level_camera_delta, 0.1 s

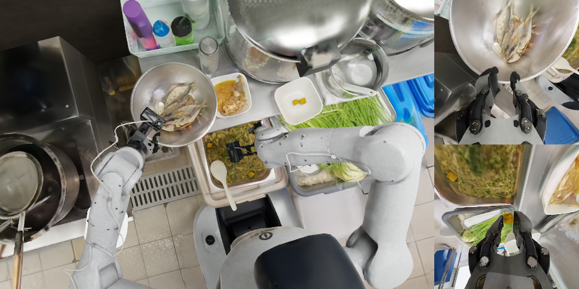R 144 1164 96, -8 97 23, -31 -25 92, 20. L -204 1060 91, 19 84 51, 81 16 -57, 22. Camera 1222, 0 100 5, 100 0 0

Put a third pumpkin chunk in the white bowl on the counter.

R552477538495494502487 L526518542501530501498
